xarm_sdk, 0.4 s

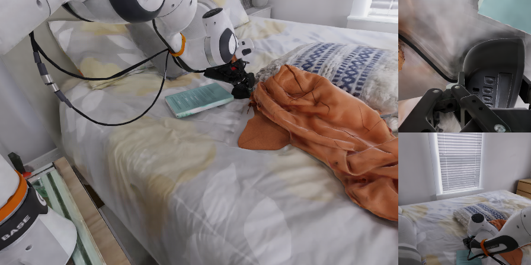R 798 209 10, 37 -4 -93, -6 100 -7, 63. Camera 128 -383 489, 46 65 -61, 76 -64 -12
arm.set_servo_cartesian([797.8, 208.6, 10.5, -175.6, 21.5, -174.8])
arm.set_gripper_position(604)

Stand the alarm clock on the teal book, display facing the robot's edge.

arm.set_servo_cartesian([794.6, 219.7, 63.2, -175.7, 21.6, -174.3])
arm.set_gripper_position(222)
